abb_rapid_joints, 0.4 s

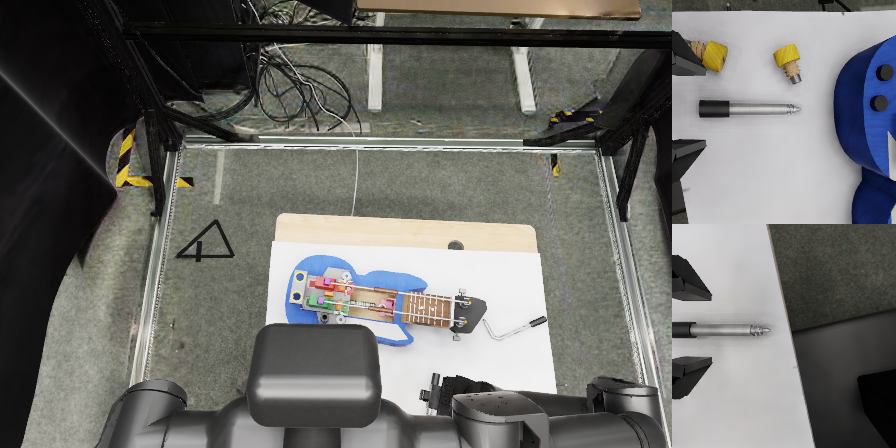R joints -22 -74 99 -120 73 5 47, 83 -295 67, 3 -1 -100, 23 97 0, 50. L joints 23 36 -65 -115 52 20 64, 51 56 65, 35 -6 -94, -18 -98 0, 56. Camera 59 -16 1364, 36 -1 -93, 3 -100 2
T_ROB_R: MoveAbsJ [-21.7,-74.4,99.0,-120.5,72.5,5.2,47.1], vmax, fine, tool0;
T_ROB_R: g_MoveTo 49.8;
T_ROB_L: MoveAbsJ [22.6,36.0,-64.7,-115.4,51.8,19.9,63.9], vmax, fine, tool0;
T_ROB_L: g_MoveTo 56.5;

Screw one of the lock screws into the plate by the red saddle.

T_ROB_R: g_MoveTo 50.8;
T_ROB_L: MoveAbsJ [21.4,33.5,-64.4,-109.5,50.9,18.4,60.8], vmax, fine, tool0;
T_ROB_L: g_MoveTo 36.0;
